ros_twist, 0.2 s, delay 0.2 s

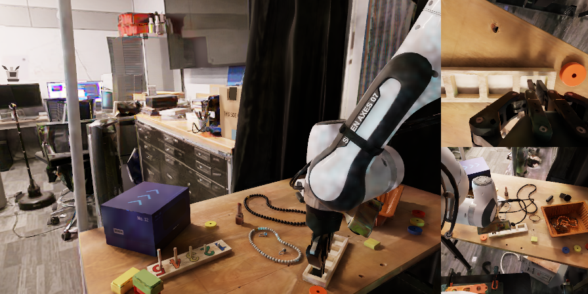R 397 -77 21, 0 0 -100, -18 98 0, 6. Camera 128 478 466, 70 -67 -25, -69 -72 -3

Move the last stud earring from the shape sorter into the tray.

twist: {linear: {x: 0.021, y: -0.059, z: 0.147}, angular: {x: 0.00, y: 0.00, z: 0.00}}
gripper: {position: 0.000}
